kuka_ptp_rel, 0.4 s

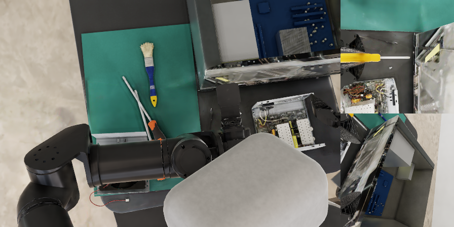R joints 59 -8 -47 -159 -29 44 33, 260 -335 252, 77 22 -60, 26 -96 -2, 92. L joints -54 15 -100 -113 123 -2 81, 227 -125 95, 20 -19 -96, -23 -96 14, 18. Camera 151 62 1157, 16 -5 -99, -32 -95 0

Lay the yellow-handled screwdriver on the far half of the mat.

L: PTP_REL {A1 -2.99, A2 8.53, A3 -0.23, A4 -5.79, A5 2.32, A6 -3.14, A7 -1.23}
L: GRIP(0.0)
